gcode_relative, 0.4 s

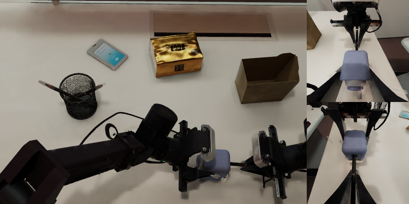R 337 -231 45, -2 79 -61, 100 1 -2, 6. L 338 -141 54, -1 -88 -48, -100 0 1, 57. Camera 27 4 866, 50 0 -87, 5 -100 3

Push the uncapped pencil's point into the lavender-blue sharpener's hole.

T1 G91 G1 X1.2 Y10.9 Z-0.2 A0.0 B0.0 C0.0 S0.0
T2 G91 G1 X-0.3 Y0.6 Z-2.0 A0.3 B0.2 C0.1 S45.2
